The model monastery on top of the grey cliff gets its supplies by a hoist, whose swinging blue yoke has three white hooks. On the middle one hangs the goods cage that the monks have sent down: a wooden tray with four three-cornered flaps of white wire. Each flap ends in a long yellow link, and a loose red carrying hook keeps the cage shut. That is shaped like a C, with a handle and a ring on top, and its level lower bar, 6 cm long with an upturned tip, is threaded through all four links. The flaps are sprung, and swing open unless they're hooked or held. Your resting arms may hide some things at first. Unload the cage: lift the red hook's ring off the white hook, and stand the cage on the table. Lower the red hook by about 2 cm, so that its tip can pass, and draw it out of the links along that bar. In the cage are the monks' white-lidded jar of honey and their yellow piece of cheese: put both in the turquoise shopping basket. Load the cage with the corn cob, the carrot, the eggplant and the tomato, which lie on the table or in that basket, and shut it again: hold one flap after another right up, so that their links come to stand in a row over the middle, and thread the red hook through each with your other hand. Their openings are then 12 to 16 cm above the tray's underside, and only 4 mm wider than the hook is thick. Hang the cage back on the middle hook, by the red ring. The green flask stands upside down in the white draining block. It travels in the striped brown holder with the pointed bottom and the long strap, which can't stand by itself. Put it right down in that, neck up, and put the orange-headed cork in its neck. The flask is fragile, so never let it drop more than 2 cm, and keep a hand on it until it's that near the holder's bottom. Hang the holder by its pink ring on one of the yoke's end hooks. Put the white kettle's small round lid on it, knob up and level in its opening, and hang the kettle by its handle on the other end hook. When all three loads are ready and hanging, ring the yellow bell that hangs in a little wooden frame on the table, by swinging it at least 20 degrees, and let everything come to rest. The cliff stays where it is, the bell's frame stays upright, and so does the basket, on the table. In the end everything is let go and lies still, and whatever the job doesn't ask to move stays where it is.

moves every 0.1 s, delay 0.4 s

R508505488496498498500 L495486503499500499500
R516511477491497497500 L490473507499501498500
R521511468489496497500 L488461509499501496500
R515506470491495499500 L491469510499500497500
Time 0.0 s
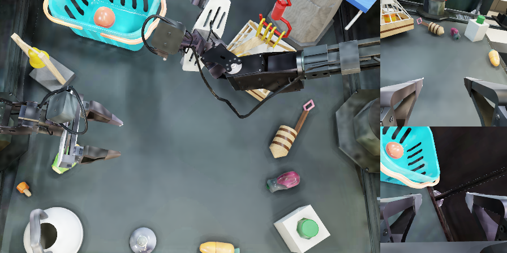C574 R498660359457536582463576447061 L464686299591541493500517599061

R516506469491495498500 L492471508
R519508467489495498500 L491471508
R521511464488495497500 L490468509
R515507471491495499500 L493475508
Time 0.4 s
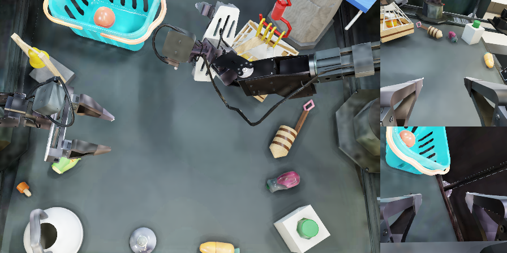C574 R504665352457547577469572438061 L459678301591540490502519598061

R516508471491495498500 L495480507502500502500
R518510469490495498500 L495482506503501506500
R520512463488494497500 L494481507503501508500
R514508472492495498500 L497485506502500506500
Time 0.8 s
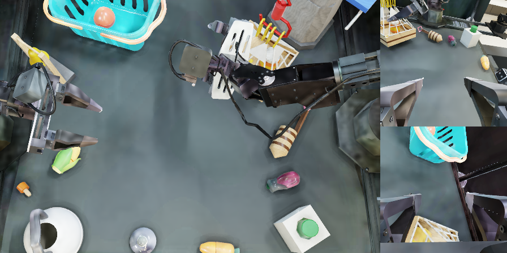C574 R511669343456558568475565428061 L455671303591540490503519598061

R515509473492495498495 L496485506503500507500
R518512470490494497495 L494485506504500509500
R521514464488493497500 L493483508504500511500
R515510473491495498500 L496485508503499507500
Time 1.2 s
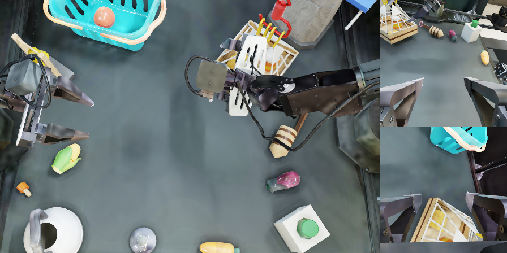C574 R518673334455567559481557420061 L452668304586549489502517599061

R515509472491494498500 L497489507502499508500
R518512469490494496500 L496491506503500511500
R522514464489492496500 L495491507503500513500
R515511473492494497500 L497492506503499508500
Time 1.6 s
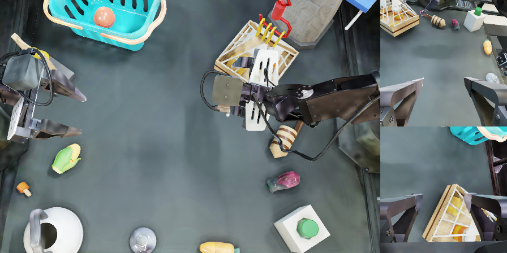C574 R524677325455575549487548413056 L449665306579561491501513599061

R515511473492494497500 L497490507503499508500
R519513469490494496500 L496489506503500510500
R522514464489492496500 L495488505503500513500
R516510474492494497500 L497490505502499509500
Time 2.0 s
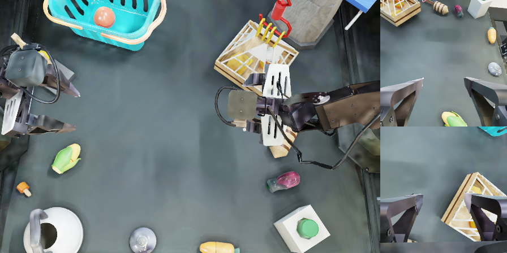C574 R531681316455581537495539408056 L446664307570571492501510600061

R516511474492494496500 L497490504503500509500
R518513469491493495500 L496489504503500511500
R523516464489492494500 L494488503503500512500
R516511473492494496500 L497490501502500508500
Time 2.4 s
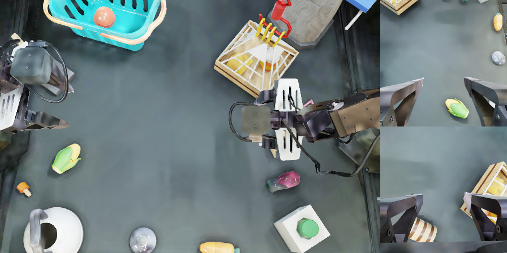C574 R537685307457587525502529404056 L443663308559581495500506600061

R517511474492494495494 L496490501503500509500
R519513469491493494494 L496489502503501510500
R523516464490492493500 L495488503504501512500
R517511474493494495500 L498490503503500508500
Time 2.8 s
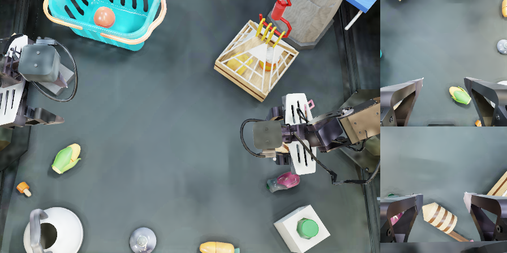C574 R544689298461591513510518402056 L441661310546589498500503600061

R516513477493493493500 L499492500501500503500
R516517479492493490500 L500494499
R512515483493494491500 L501494498499500498500
R509517488497497495500 L502494498
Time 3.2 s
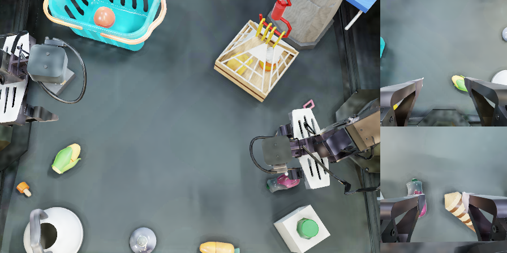C574 R550694289467594502517508402051 L438660311533594501500499600061

R507519491 L502494499
R506519492 L502494499
R505516492500498500500 L502494500
R505515493 L502494499
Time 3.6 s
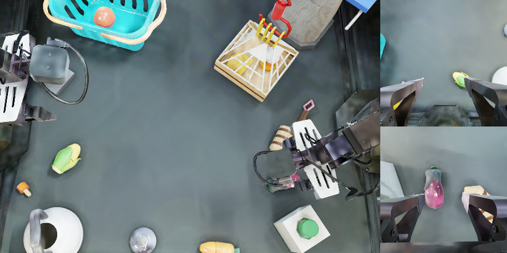C574 R554698285475597494524500403051 L438660311532595501500499600061

R504512494 L502495499
R504511494 L502495499
R504509495 L502495500
R502504495 L502494500
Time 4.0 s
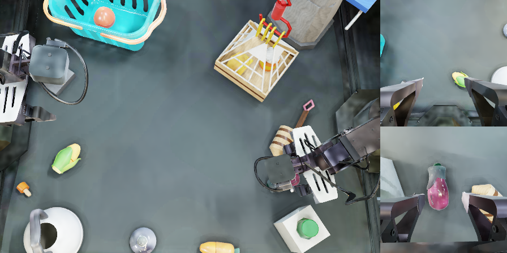C574 R556703283475597494524500403051 L438660311532595500500499600061

R500500495499500500500 L502495500
R499500495 L502495500
R499500496 L502494499
R499500496 L502495499
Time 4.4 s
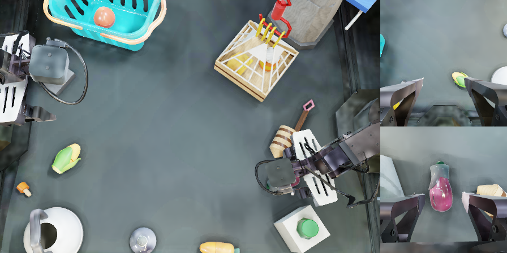C574 R556705282475597494525500403051 L438660311532595500501499600061

R499500496 L502495499
R499500496 L502495500
R499500496 L502494500
R499499496 L502495500
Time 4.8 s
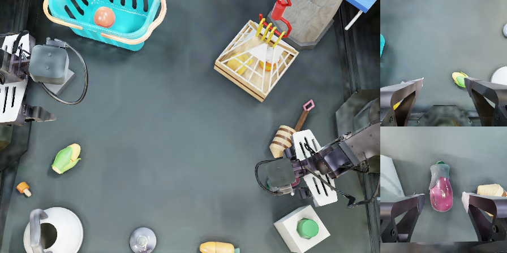C574 R556705282475597494524500403051 L438659311532595500501499600061

R499500496 L502495499
R499500496 L502494499
R499500496 L502495499
R499500496 L502495499
R499500496 L502495500
R499499495 L502495500
R499500496 L502495499
R500508495500499500500 L502495499
R501515495 L502495500
R503519495500498500500 L502495499
R504517496 L502495500
R503514497 L502495499
R503513497 L502495499
R503512497 L502495499
R503512498 L502495500
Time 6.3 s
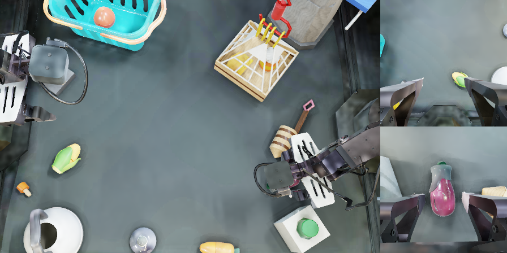C574 R556710281474596493525500403051 L438659311532595500501499600061

R503510498 L502495500
R503507498 L502495500
R503504498 L502494499
R503503498500499498460 L502495499
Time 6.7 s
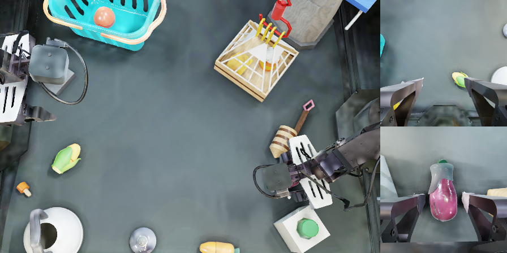C574 R556713281474596493525500403051 L438659311532595500501499600061

R503503498500499498460 L502495499
R502503498500499499462 L502495500
R501502498500499499469 L502495500
R502502499500499499470 L502495500
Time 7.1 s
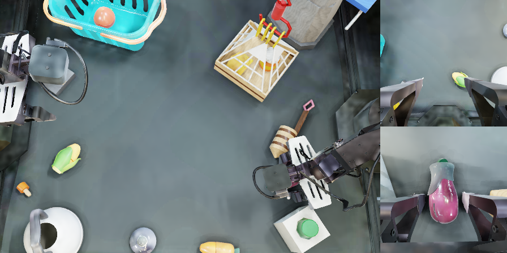C574 R556714281474596493525500403037 L438659311533595500501499600061

R502503498500499499470 L502495500
R500501499500501500490 L502495500
R499499500 L502495500
R499499499 L502495500
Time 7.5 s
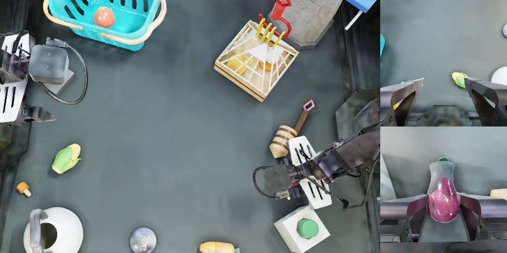C574 R556714281475596493526500403030 L438659311533595500501499600061

R499498498 L502495500
R498499498 L502495500
R498499497 L502495500
R498499497 L502495499
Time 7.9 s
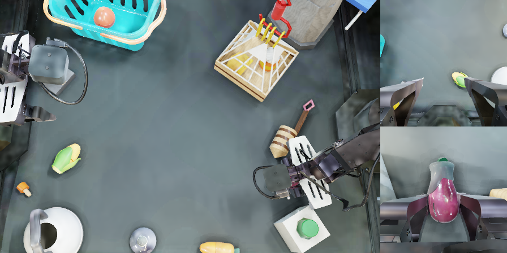C574 R557714281475597494525500403030 L438659310533595500501499600061

R498499497 L502495500
R497499497 L502495500
R498499497 L502495500
R497498497 L502495499
R498499498 L502495499
R497499498 L502496500
R497499497 L502496500
R497499497 L502496500
R498499498 L501496500
R487478494498502501490 L501496500
R476456490497505501490 L501496500
R472464490499511501490 L502496499
R473484491501516500490 L502496500
R468497490502519500490 L501497500
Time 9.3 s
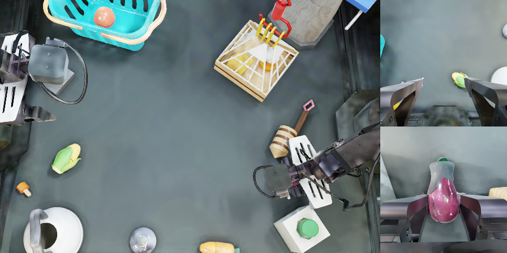C574 R556712281475597494525500403030 L438659310533594500501499600061

R463500487501519500490 L501498500
R472499488500512501490 L501498500
R470498489500512501490 L501498500
R465498488500516501490 L501498500
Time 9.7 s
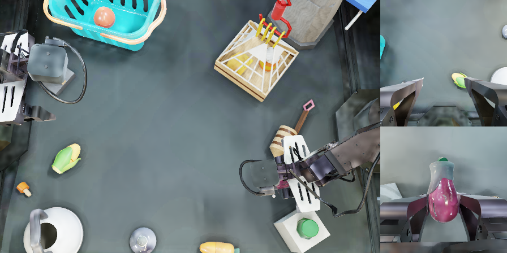C574 R546704279474597499505500400030 L438659310533594500501500600061

R471499490500513501490 L501498499
R469498491500514501490
R464498491500517501490
R470498493500513501490
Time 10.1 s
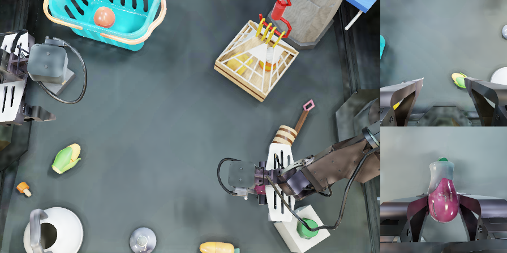C574 R536704275475597504485501401030 L438659310533594500501500600061

R469498493500514501490
R464497492500518501490
R470497493500514501490
R469496492500514502490
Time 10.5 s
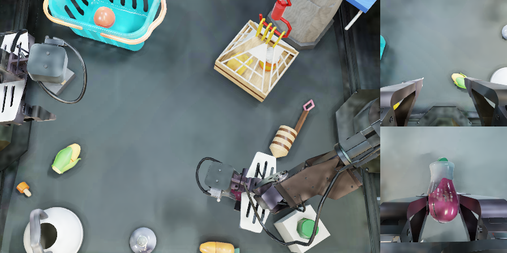C574 R526705272476597509468501405030 L439658310534594500501500600061

R464496490500517502490
R470496493500513502490
R472496494500514501490
R469497492499518502490
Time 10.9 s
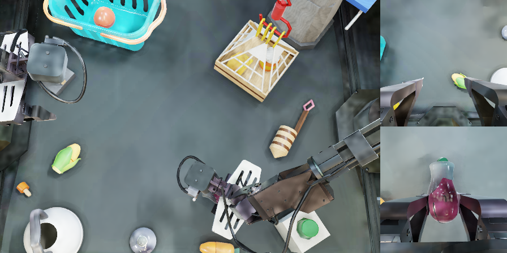C574 R517705269478597514451501413030 L439658310534594500501500600061

R469506492499516502490
R473512493500511502490
R479513496500507501490
R487511497500503501490
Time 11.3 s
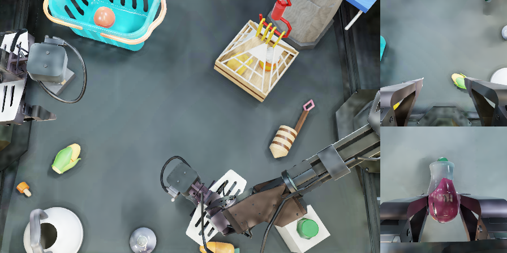C574 R507705266481596519434501425030 L439658310534594500500500600061

R493510500
R496508500
R497506500
R499506502
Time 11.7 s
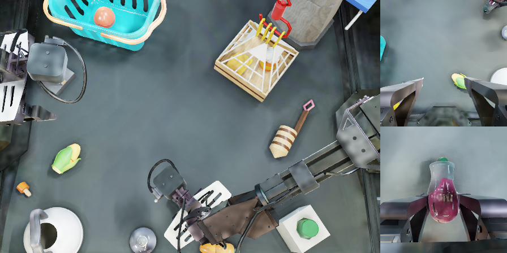C574 R501712264484596521427502432030 L439658310534594500500500600061

R501506502
R501503499499500500490
R501498496
R501498496
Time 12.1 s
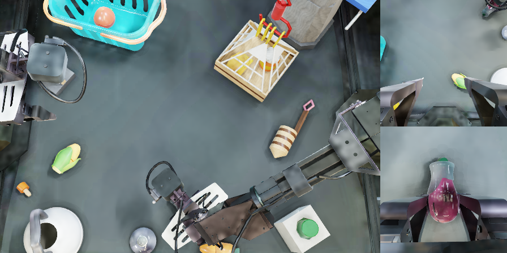C574 R499714264482596520427500432030 L439658310534594500500500600061

R502500498
R501499497
R501500497
R501500497
R501499497
R501500497
R501499497
R501499498
R501499498
R501499498
R501500498
R501500498
R501500497499500500514
R501500497499500500512
R502500498499500499510
R500498499
R500498500
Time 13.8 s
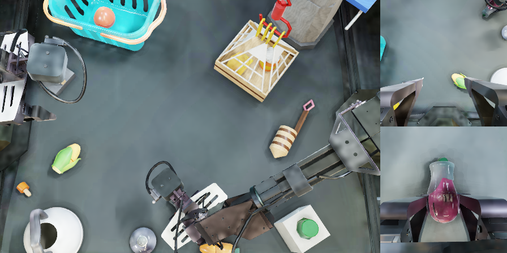C574 R499714264482596520426500432031 L439658310534594500500500600061

R500498500
R500498499
R499497499
R500498500
R500498499
R500498499
R499497499
R500498499
R500498499
R499498499
R499498499
R500498499
R499498499
R500498498
R499497499
R499498499
R500473503499500501500
R501449506498500502500
R507442516505502504500
R512449524511503505500
R521458536516505504500
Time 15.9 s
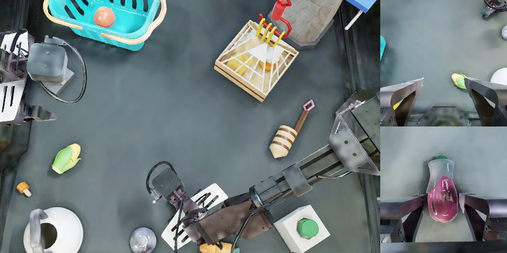C574 R501714263484597519426501433041 L439658310534594500500500600061

R526459543518505504500
R527457545518505506500
R527457546518506507500
R527459547518507508500
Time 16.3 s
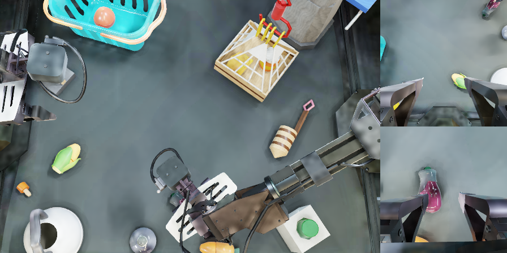C574 R505699272483594530423507436041 L439658310534594500500500600061

R528459547519507508500
R528460549519507509505
R528461550519508509505
R527462550518509510500
